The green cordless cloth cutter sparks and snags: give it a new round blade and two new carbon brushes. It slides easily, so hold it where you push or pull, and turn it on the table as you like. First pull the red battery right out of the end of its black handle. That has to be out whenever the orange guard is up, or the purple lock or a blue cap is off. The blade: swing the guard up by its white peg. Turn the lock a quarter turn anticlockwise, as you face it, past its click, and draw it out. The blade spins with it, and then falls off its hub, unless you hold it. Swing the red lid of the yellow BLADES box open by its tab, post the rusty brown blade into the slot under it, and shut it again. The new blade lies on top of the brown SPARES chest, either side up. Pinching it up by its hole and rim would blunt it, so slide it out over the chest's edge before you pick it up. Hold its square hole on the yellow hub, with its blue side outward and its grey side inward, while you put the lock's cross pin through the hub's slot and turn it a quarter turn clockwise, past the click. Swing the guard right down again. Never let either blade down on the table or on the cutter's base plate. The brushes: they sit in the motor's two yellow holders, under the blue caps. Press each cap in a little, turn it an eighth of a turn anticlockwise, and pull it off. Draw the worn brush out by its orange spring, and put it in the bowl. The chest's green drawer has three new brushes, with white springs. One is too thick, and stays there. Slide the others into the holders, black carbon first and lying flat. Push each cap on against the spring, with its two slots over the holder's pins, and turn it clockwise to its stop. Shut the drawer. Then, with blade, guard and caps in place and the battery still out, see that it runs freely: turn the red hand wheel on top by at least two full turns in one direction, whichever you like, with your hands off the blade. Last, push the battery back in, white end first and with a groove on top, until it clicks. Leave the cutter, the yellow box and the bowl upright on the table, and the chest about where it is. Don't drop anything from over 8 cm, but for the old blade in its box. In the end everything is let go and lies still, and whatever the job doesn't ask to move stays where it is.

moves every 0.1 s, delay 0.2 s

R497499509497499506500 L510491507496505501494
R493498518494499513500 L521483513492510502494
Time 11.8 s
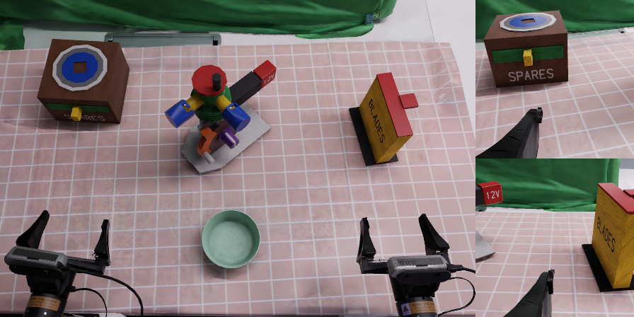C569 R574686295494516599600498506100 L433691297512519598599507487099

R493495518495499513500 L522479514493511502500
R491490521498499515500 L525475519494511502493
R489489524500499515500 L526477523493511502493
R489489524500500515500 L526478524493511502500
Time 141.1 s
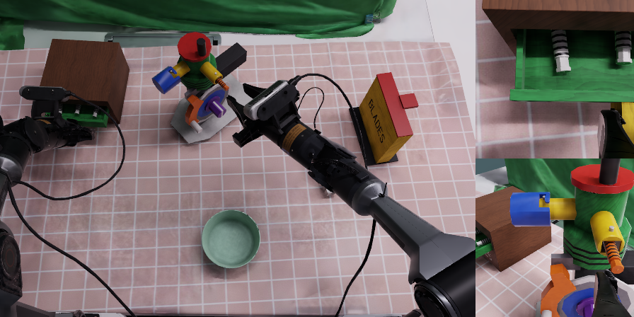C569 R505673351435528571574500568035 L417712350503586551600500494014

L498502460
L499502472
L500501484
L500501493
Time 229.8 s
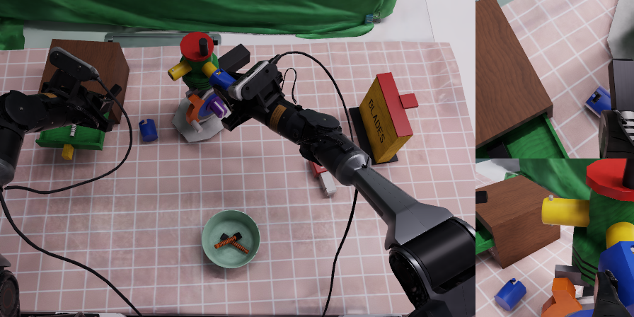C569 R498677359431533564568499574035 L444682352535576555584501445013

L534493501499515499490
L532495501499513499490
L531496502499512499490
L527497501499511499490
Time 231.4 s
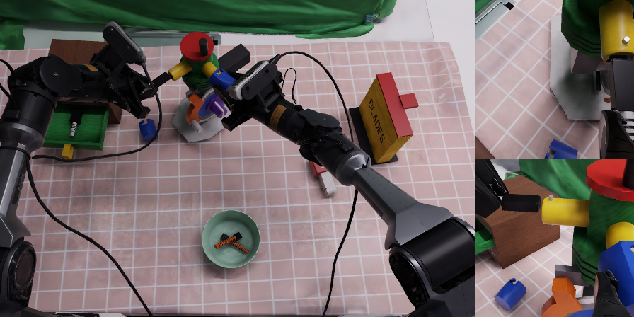C569 R498677359431533564568499574035 L465675356550575543565500424013

L504505502
L504504502
L504503501
L503501501
hold
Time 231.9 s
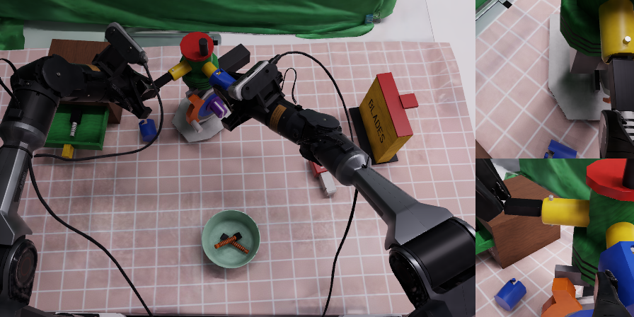C569 R498677359431533564568499574035 L466676356551576542564499423013

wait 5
L501500501
L502500502
L503501503
L504501503
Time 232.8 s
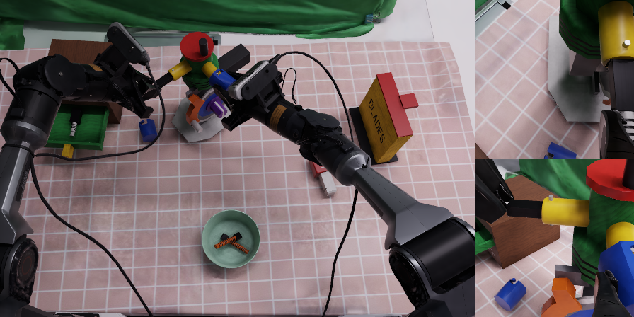C569 R498677359431533564568499574035 L467677356551575542564499423013

L504500503
L503500503
L503500503
L503500503
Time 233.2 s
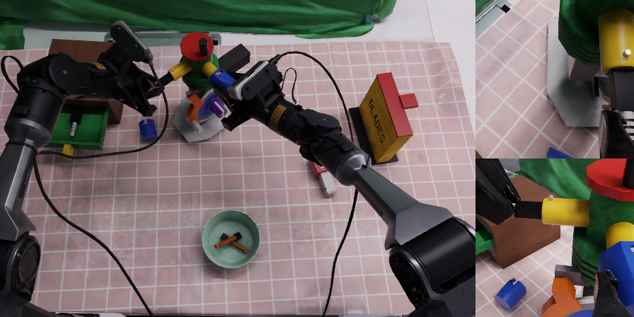C569 R498677359431533564568499574035 L468677357551575542564499423013

L504500504
L505500505
L505500505
L505500505
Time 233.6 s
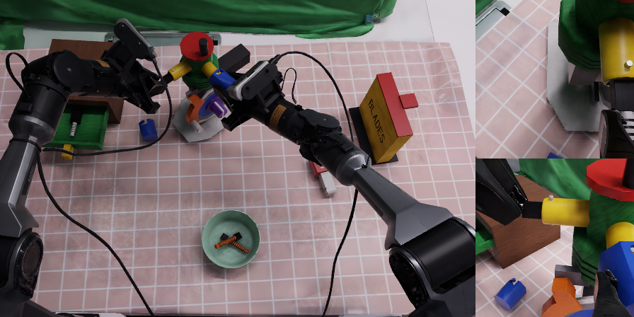C569 R498677359431533564568499574035 L470677358551575542564499423013

L505500505
L505500505
L503500503
hold
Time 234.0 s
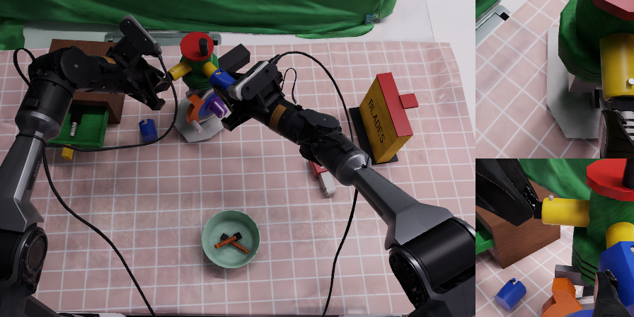C569 R498677359431533564568499574035 L472677360551575542564499423013

hold
hold
hold
L499501500500501501516
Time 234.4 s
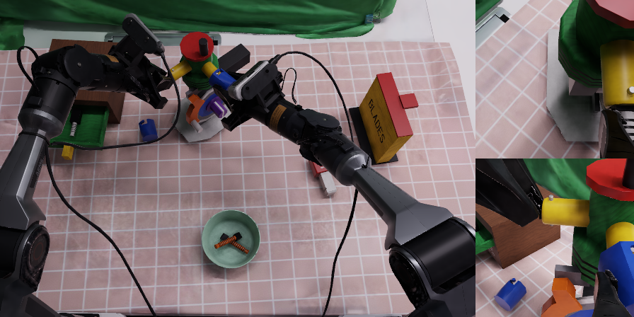C569 R498677359431533564568499574035 L472677361551575542564499423013

L500501500500501501516
L500501499500501501512
hold
hold
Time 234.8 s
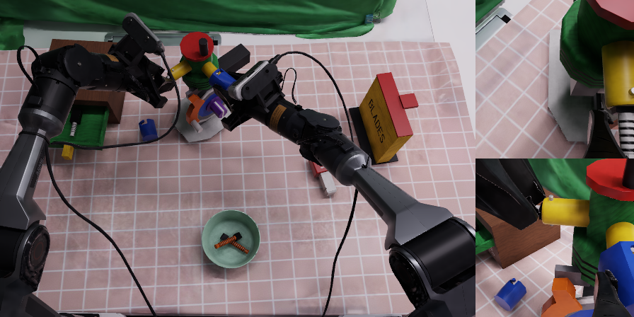C569 R498677359431533564568499574035 L472677361551575542564500423027

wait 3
L489497490
L477494480500499500500
L474492477
L470493475501495500500
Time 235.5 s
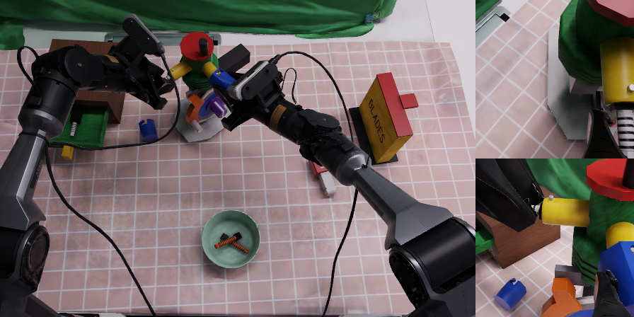C569 R498677359431533564568499574035 L471677359550576541564500423027

L469497473502491501500
L469501472503489502500
L468505474505486503496
L468510475506484503500
